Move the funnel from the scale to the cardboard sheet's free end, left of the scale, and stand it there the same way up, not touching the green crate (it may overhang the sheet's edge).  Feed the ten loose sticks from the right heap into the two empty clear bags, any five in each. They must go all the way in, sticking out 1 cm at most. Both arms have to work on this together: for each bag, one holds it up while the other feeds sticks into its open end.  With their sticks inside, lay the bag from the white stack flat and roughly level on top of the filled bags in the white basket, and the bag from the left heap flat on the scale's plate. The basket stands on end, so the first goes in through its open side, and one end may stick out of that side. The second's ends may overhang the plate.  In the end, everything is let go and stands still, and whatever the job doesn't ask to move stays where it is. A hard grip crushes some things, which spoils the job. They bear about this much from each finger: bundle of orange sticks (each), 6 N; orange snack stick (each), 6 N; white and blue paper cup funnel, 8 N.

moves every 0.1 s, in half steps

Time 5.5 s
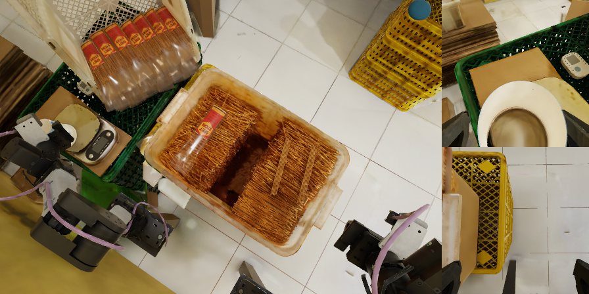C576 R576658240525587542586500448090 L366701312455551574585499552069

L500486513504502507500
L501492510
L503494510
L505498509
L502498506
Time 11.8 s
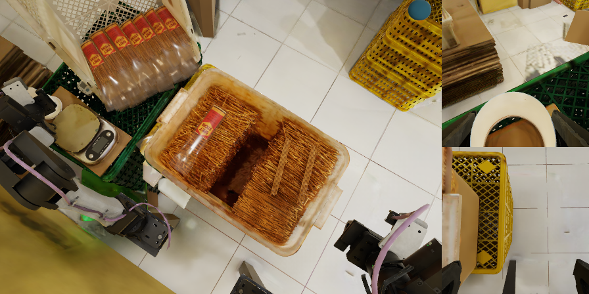C576 R576658241525587542586500448081 L346708341455548575586500551060

R446510522510492493460 L521484466497500499515
R425510528513490489460 L533470458500502500509
R421500530518492486474 L531434467507504508500
R432498530522496484483 L539422477509514514495
R437502533522498484500 L553432481507524515495
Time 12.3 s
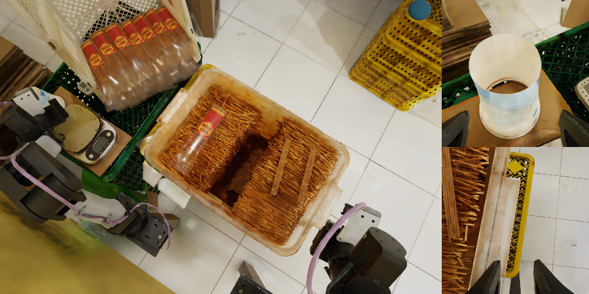C576 R559662246523583551592499460026 L356710333460556573587499549069

R440502534522500484500 L566452483502532512500
R441500538522502484500 L575462486499536511500
R443500537523504486500 L579464489499538511500
R445498537525504486500 L584464492499538511500
R447498536525506486500 L584466492499538511500
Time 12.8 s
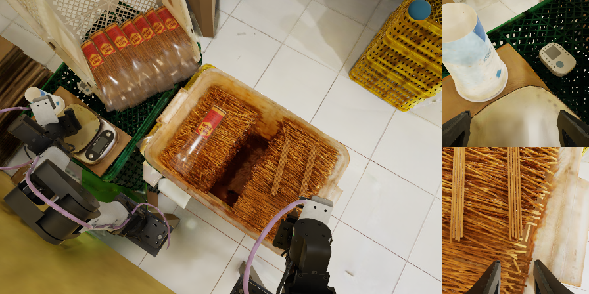C576 R542667252523577560595495470026 L370710327473560575594501533068

R445496537527504485500 L589468494499540511500
R445496537529506486500 L589472494499540511500
R445496537529506486500 L588474493499540509500
R471488528524510490500 L590474492499540509500
R497482522519512494500 L589474490498540507500
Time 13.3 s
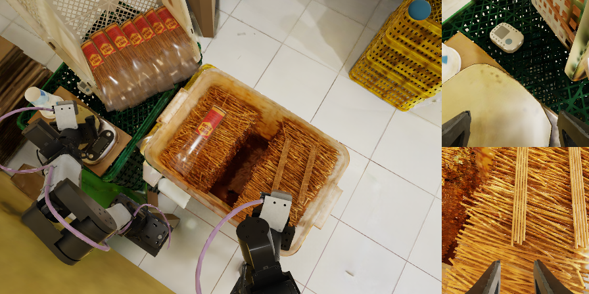C576 R528670258524568569597490476026 L388710323488565575599504512068

R515480514514514498500 L591476489498540507500
R515486508510512497500 L591480489498540507500
R512490505508510498500 L591484489497540505500
R512492505506508498500 L592486491497540505500
R509494503504506499500 L590486494497540503500
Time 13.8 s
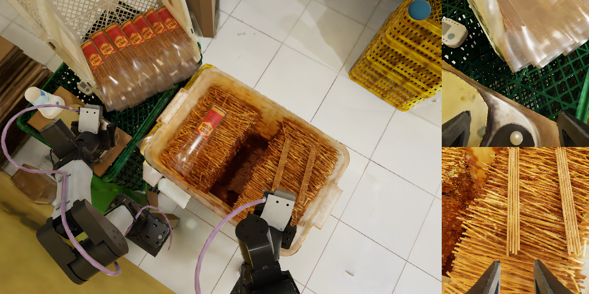C576 R529668259527565571595491472026 L405711320505570571599506488068

R506498500 L593486495497540503500
R504500499 L592488500497540503500
R502500499 L591488502497540503500
L587492508497538503500
L584492513497536503500
